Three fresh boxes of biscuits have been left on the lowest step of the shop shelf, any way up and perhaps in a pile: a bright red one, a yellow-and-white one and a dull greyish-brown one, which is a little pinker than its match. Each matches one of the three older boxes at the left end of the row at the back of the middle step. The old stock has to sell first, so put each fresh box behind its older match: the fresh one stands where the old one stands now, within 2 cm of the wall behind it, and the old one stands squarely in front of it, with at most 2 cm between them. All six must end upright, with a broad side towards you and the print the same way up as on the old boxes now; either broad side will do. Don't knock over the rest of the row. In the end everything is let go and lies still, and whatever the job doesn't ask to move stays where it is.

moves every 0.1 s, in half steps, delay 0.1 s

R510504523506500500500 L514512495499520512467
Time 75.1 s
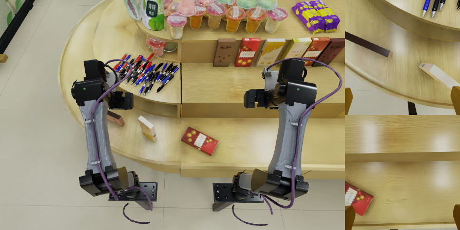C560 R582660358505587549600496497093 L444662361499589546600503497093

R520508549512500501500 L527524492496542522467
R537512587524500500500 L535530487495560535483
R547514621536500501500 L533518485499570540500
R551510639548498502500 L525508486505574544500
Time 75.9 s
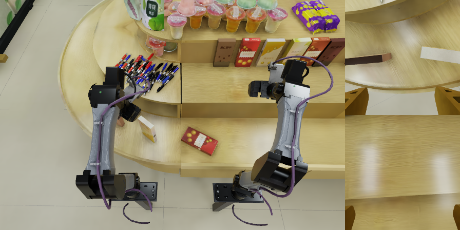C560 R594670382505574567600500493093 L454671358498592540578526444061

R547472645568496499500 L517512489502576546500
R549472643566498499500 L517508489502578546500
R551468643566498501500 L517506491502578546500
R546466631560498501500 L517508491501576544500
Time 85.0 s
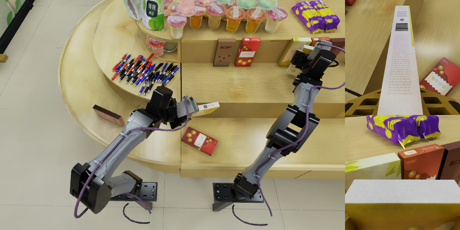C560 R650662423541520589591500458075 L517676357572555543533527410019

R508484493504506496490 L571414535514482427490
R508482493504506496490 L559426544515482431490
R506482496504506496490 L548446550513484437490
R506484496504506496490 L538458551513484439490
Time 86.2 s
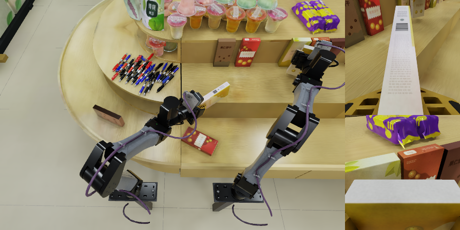C560 R650662422541520589591500458075 L531677369581519556556504417019

R508484495504506496490 L502448498515500483490
R506482496504506496490 L502450498515500483490
R506484496504504496490 L504450498517502483490
R508482495504506496490 L504450498517502485490
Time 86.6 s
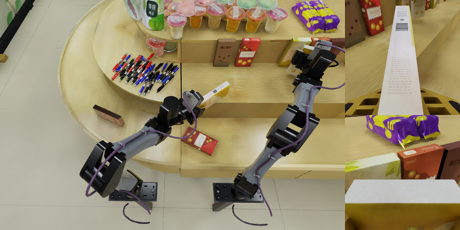C560 R650662422541520589591500458075 L531677369581519556556504417019

R508482495504506496490 L504450498517502485490
R506482496504504496490 L502452498515502485490
R506484496504504496490 L502452498515502485490
R506482496504504496490 L504452498515502485490
R504482496504504496490 L504452498515502485490
R504484496504504496490 L504452498515502485490
R504484496504504496490 L502452498515502485490
R506482496504504496490 L502452498515502485490
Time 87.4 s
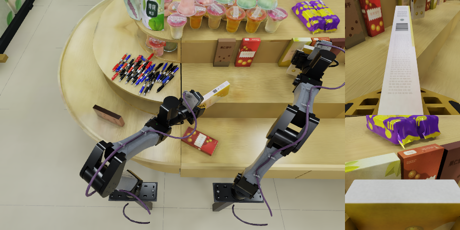C560 R650662422541520589591500458075 L531677369581518556556504417019

R506484496504504496490 L502454498515502485490
R504484496504504496490 L502456498515500487490
R504482496504504496490 L502458498513500487490
R504482496504504496490 L502460496513500487490
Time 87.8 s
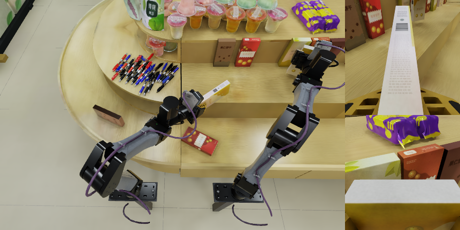C560 R650662422541520589591500458075 L531676369581517556556504418019

R504484496504504496490 L502460496513502487490
R504484496504504496490 L502460496513502487490
R506482496504504496490 L502460496513502487490
R515486507504506496490 L502460496513502487490
R525490516506506496490 L502460496513500487490
R530502522504506496490 L502464496511500489490
R528516520502506498490 L502468496509500491490
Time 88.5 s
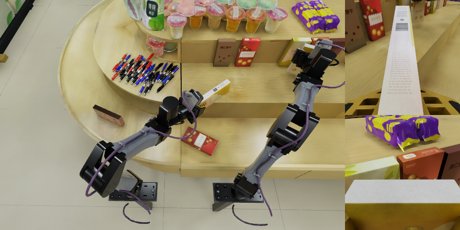C560 R651662425541519589591500458075 L531675369581514556557504418019

R521522510500506500490 L502470496509502491490
R516518503498506500490 L500472496509502491490
R512506497 L502472496509502491490
R512510495498506500490 L500474496508500493490
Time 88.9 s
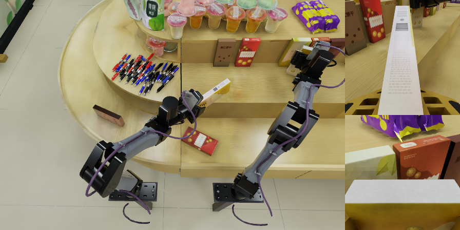C560 R653667427541522589591500458075 L531674369581513557557504418019

R512510495 L500474496508500493490
R512510495 L500474496508500493490
R508510497 L502476496508502493490
R506510500 L502476496508502493490
R506510500500506500520 L502476496508502493490
R508510499500506500520 L500476496508500493490
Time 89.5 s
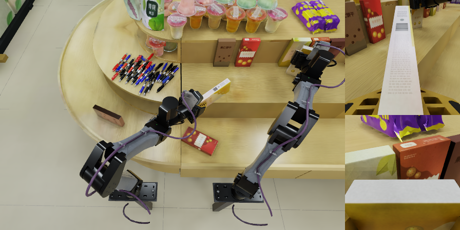C560 R653667427541522589591500458076 L531674369581513557557504418019

R510510497498506500516 L500474496508500493490
R510510495498506500500 L500478496506500494490
R508508495498506500500 L500480496506502496490
R506506496498506498500 L502480496506502496490
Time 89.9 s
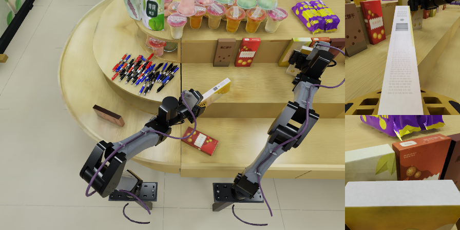C560 R653667427541522589591500458093 L531673369581512557557504418019

R506506498 L500480496506500496490
R508506495498506498500 L500480496506500496490
R508476495498506500500 L500480496506500496490
R508448495498506500500 L500480496506502496490
R506414496498506500500 L502480496506502496490
R503402492496506500500 L500480496506502496490
R498436480490506505500 L500480496506500496490
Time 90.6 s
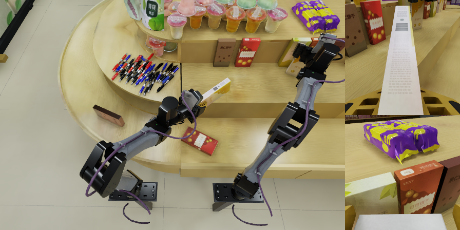C560 R654654428541516590591499458093 L531673369581512557557504418019

R492480471485506509500 L500480496506500496490
R471528440479502518500 L500482496506500496490
R449532410482498523500 L500482496506502496490
R411516388488488533500 L500482496506502496490
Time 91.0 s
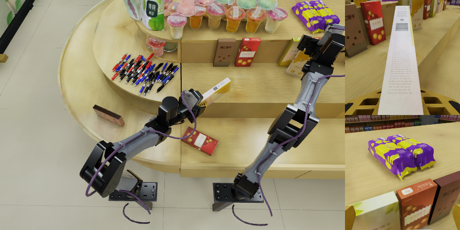C560 R652649426541519589591501458093 L531673369581512557557505418019

R387484380499482538500 L500484494
R363476392506474548500 L500484496
R346500405504466558500 L500484496
R341528418501460568500 L500484496
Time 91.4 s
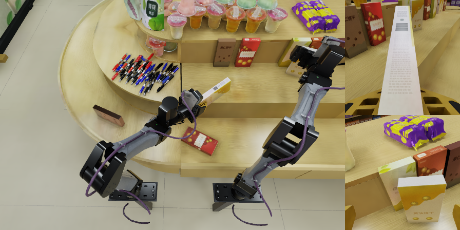C560 R637648410529527592592517466093 L531673369582511557557505418019

R340550424496458575500 L500484496
R340554426494456579500 L500484496
R338546424496456579500 L500484496
R334536422498454578500 L500486496
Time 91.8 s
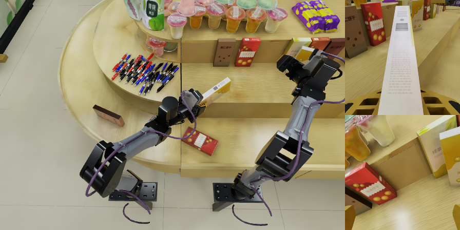C560 R617654400503531595586548482093 L531673369582511557557505418019

R330530423500452578500 L500488496
R330522425504452576500 L500490496
R330518423506452574500 L500492496
R332514423507456570500 L500492496
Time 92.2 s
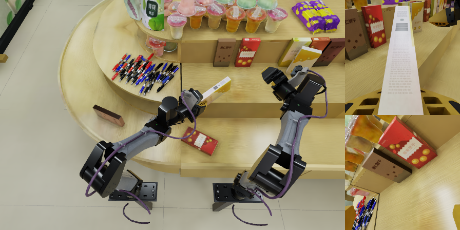C560 R594662390472527592563578496093 L531672369582510557557505418019

R335508420509458566500 L500494496
R354502429508464556500 L500496496
R375498435509472545500
R406492449509480533500
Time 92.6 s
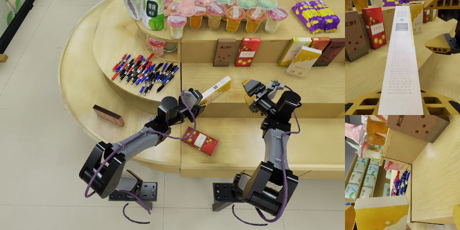C560 R569667380447514584534594506093 L531671369582509557557506418019

R426494455508486523500
R458490469507494514500
R478494478507498508500
R493498485504502504500
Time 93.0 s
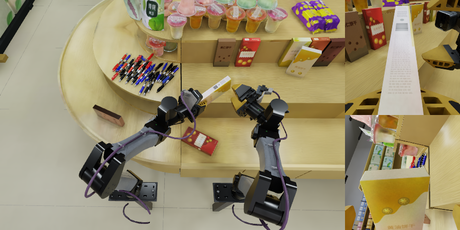C560 R559666375439504579521597511093 L531671369582509557557506418019

R495504486
R495510486
R495512486
R495512486
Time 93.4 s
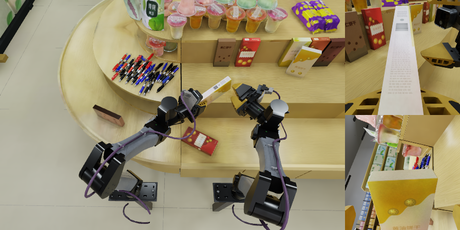C560 R558665375439502579520597513093 L531671369582509557556506418019

R495514486
R495514486
R495514486
R495514486
R495514486
R495510488
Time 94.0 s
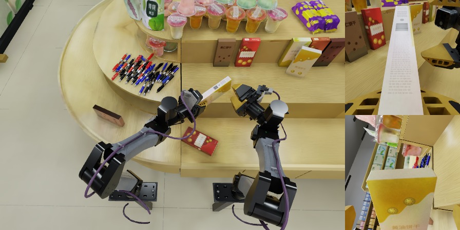C560 R558666374439503579520597512093 L531671369582509557556506418019

R497506490
R497506490
R495506490
R495506490
R497506490
R497508492
R497508492
R497508492
R497508492
R497508492
R497508492
R497506492
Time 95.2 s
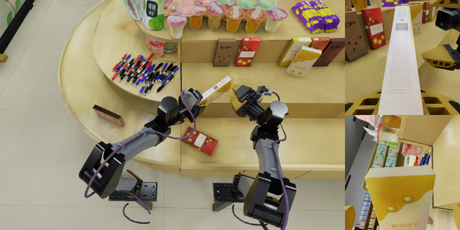C560 R558666374439502579520597512093 L531671369582509557556506418019

R498502496
hold
hold
hold
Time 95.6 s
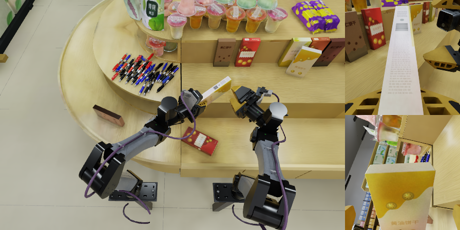C560 R558666373439502579520597513093 L531671369582509557556506418019

hold
L513500487500504500490
R500500500 L524498474500510500490
L530500470500512500490
L533500463500514500490
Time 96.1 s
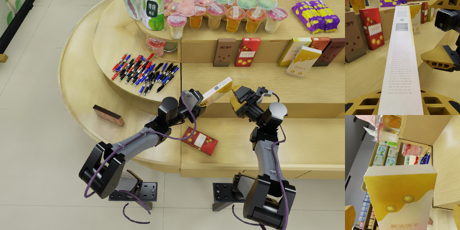C560 R558666373440502580520597513093 L532671367583508555555506417019

L530500468500512500490
L526500470500510500490
L520500476500508500490
L517500481500506500490
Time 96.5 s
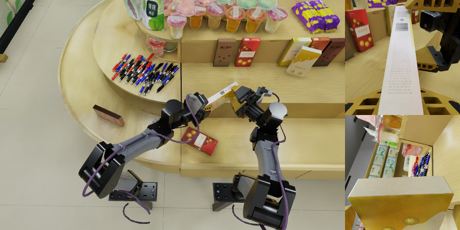C560 R558666373440502580520597513093 L536671363586508550550506413019

L511500489
L508500493
R500500500500498500460 L504500496
R500500500500498500460 L504500498
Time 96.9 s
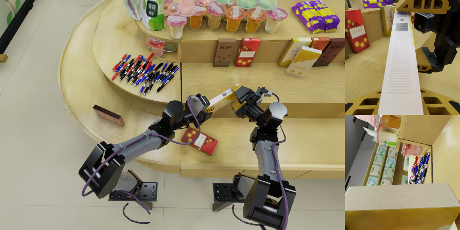C560 R558666373440502580520597512085 L538671361587509548548505412019

R500500500500500500476 L504496498
R500500500500500500478 L504496498
R500500500500500500478 L504496498
R500500500500500500478 L504496498
L504496498
L504496498
L504496498
L504496498
L504496498502502500540
L502496498502502500540
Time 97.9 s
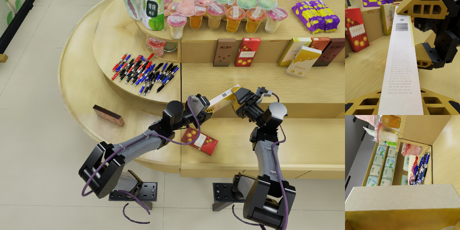C560 R558666373440503580520597512075 L538671361587509548548505412023

L502498500500500500533
L498500504500498500505
L496502504
L496504506
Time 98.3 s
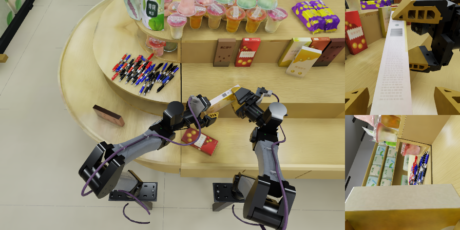C560 R558667373440503580520597511075 L539670360588508547547506412060

L494506506
L494506506
L494508506
L494508506
L488510503496498504533
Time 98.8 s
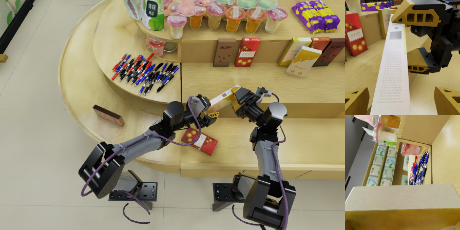C560 R558667373440503580520597511075 L539670360588507547547506412060

L482508499496498504533
L465508493496498504518
L453516486494498506500
R515498481 L438526475493500509500
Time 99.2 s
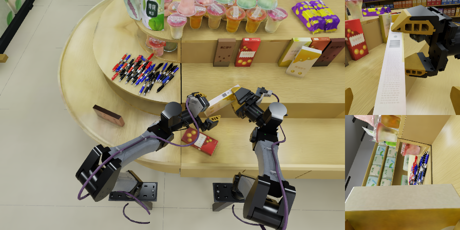C560 R558667373440503580520597511075 L537666358588503547547507412092

R531498464502500498490 L424530474491498509500
R544488477503502490490 L428542473487502519500
R550482500503502482490 L438552475488506527500
R557470542503504466490 L465584485488514547500
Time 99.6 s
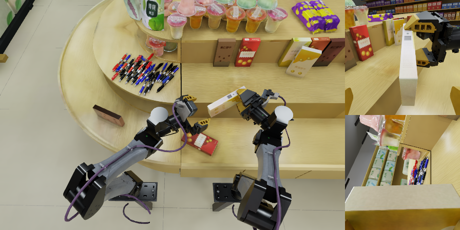C560 R563665370443502582523596513075 L526663353588500548548509413092

R572450573508510449490 L485618491487520565500
R583454592509516435490 L504636498486524581500
R588470596508522427490 L508626501491528587500
R590496599508526425490 L506620502493528591500
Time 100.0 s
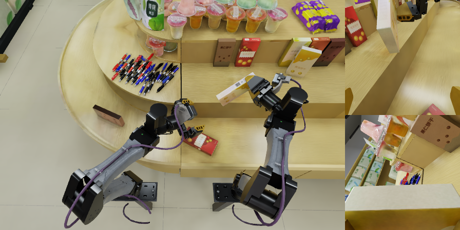C560 R573654381449509585546587519075 L524671352588522542538520410092

R592512601506530423490 L502622496493530593500
R590518605508532421490 L497624490491530595500
R590514605510532419490 L489624491491528597500
R589506610512530417490 L481622491494528599500
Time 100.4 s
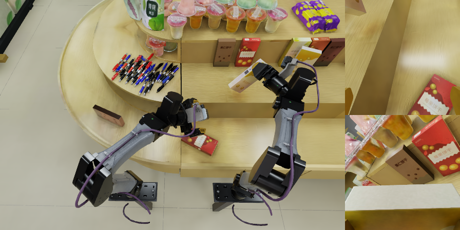C560 R586654397468519593576564514075 L529681353579552531515533407092

R593498613514530415490 L475620490494526599500
R600496623514530417490 L471618490494526601500
R604494628516530417490 L465616491494526601500
R596498621515524429490 L461616491496526601500
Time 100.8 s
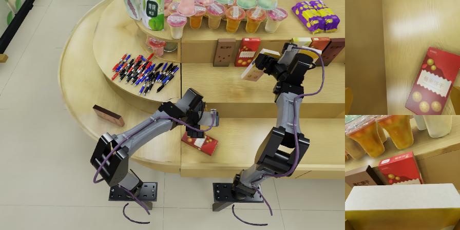C560 R599655414488523597595530505075 L533693354557578524488537408092

R585500610516520441490 L455614489496526603500
R567496587513512459490 L451618490496526603500
R552490574512506473490 L447618490496526601500
R532484550511502481490 L439610491494518583500
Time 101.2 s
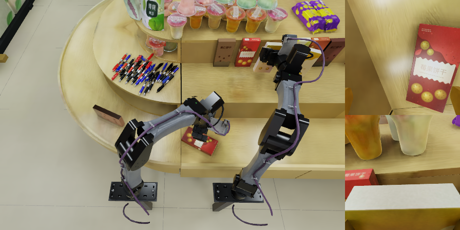C560 R611659430502523597600507497075 L537706354527594522463531413092

R520482531511502487490 L433598489491510563500
R513484517509502489490 L433564491491504545500
R513484515507500491490 L441544490491502535500
R511488515508500493490 L445542486488502533500
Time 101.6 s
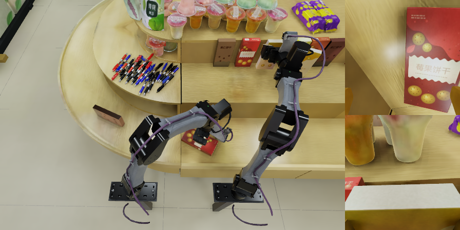C560 R613658433503521598600503496075 L536715355511597523453526415092

R509488515508500493490 L445542484486500531500
R511488515508500493490 L446542482486500531500
R511488515508500493490 L446542482484500529500
R509488515508500493490 L446542482484500529500
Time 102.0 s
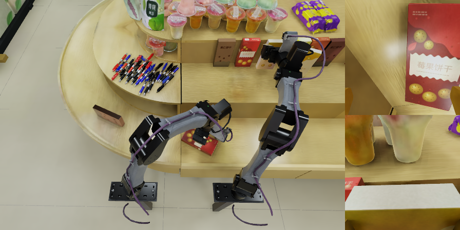C560 R613658433504521598600503496075 L535714356510596524453526416092

R509488515508500493490 L448542482484500529500
R509488515508500493490 L448542482484500529500
R511488515508500493490 L448542482484500529500
R509488515508500493490 L448542482484500529500
R509490513506500496490 L448542482484500529500
R509492511506500496490 L450538480486500527500
R509492511506500496490 L456526481488502523500
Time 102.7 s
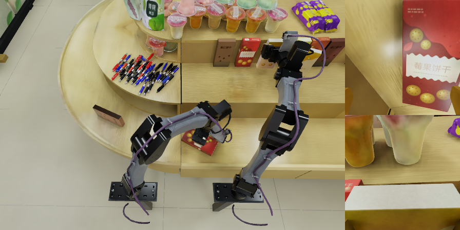C560 R613658433504520598600502496075 L534717355506597522451522416092

R509494511506500496490 L465512483491500517500
R509494511504500496490 L471508486491500515500
R509496511 L473508486493500513500
R509496511 L473508488493500513500
